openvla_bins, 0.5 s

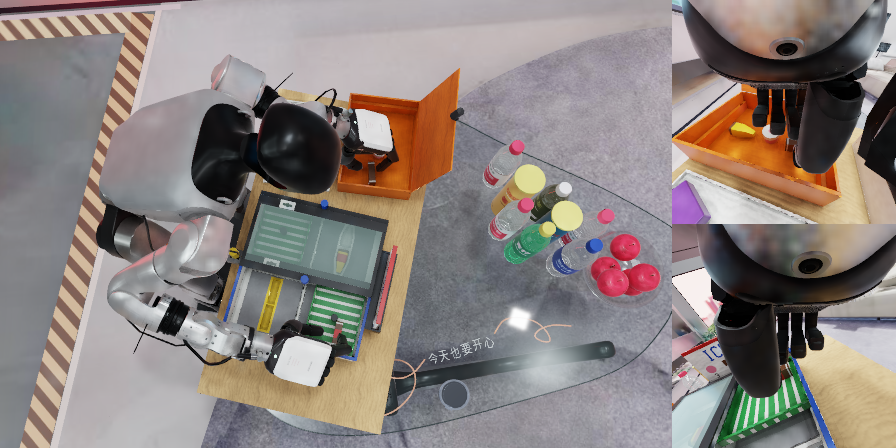R -13 227 1176, 33 -21 92, 91 34 -24, 29, tips 6 92 209, -10 168 199, -14 78 131, -32 79 122, -52 87 115. L 74 -133 1317, -9 71 69, -99 -3 -10, 33, tips -57 -94 195, -71 -173 185, -50 -79 119, -66 -79 108, -83 -83 96. Camera 1457, 0 -27 -96

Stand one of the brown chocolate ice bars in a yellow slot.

128 128 128 128 128 128 87 128 128 128 128 128 128 128 128 128 128 128 128 128 128 128 128 130 135 129 128 128 80 128 128 128 128 128 128 128 128 128 128 128 128 128 128 128
